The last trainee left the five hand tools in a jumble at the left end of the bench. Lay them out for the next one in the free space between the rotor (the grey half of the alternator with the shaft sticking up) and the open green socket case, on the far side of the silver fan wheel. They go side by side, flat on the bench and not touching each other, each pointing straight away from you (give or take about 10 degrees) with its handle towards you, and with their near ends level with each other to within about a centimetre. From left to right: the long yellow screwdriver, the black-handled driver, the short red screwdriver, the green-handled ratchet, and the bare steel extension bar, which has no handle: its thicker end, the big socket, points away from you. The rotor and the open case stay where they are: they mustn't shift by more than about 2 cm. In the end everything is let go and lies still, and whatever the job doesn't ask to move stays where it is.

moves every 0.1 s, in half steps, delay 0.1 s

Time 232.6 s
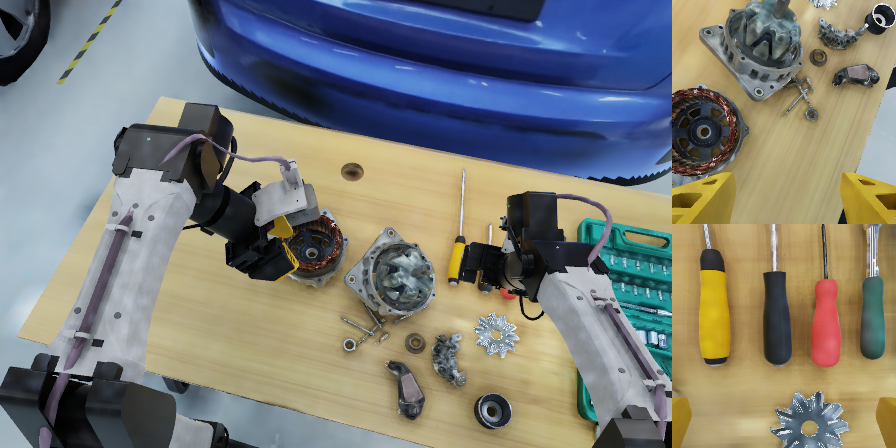C561 R572679322514593534596496471093 L485649317558581496520481404053

R507416511510498506500
R504422509512498505500
R505436511512498505500
R503446512514498505500
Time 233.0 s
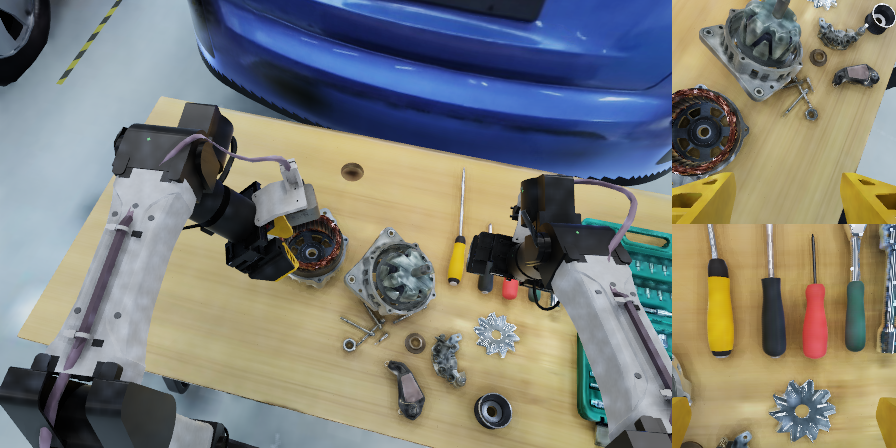C561 R573674322513594532596497471093 L485649317558581496520481404053

R501452512513498503500
R501454510513498503500
R501454510513498503500
R501454510513498503500
R501454510511498503500
R501454510511498503500
